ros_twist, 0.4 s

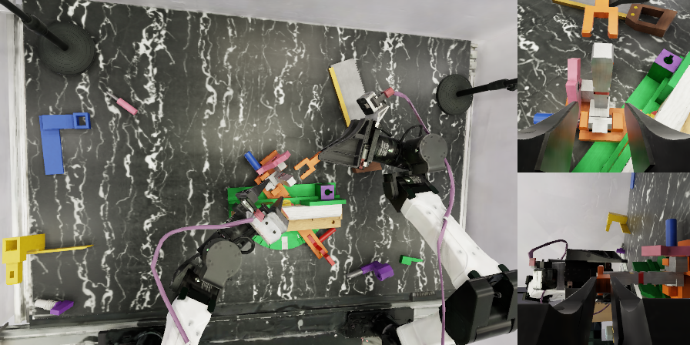R 464 -62 144, 20 98 -5, 3 -5 -100, 13. L 379 38 114, 64 -74 -21, -75 -66 3, 44. Camera 458 179 723, -6 -18 -98, 2 -98 18

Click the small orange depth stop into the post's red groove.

right_twist: {linear: {x: -0.008, y: 0.000, z: -0.087}, angular: {x: 0.05, y: 0.08, z: 0.00}}
right_gripper: {position: 0.000}
left_twist: {linear: {x: 0.000, y: 0.000, z: 0.003}, angular: {x: -0.01, y: 0.00, z: 0.00}}
left_gripper: {position: 0.044}
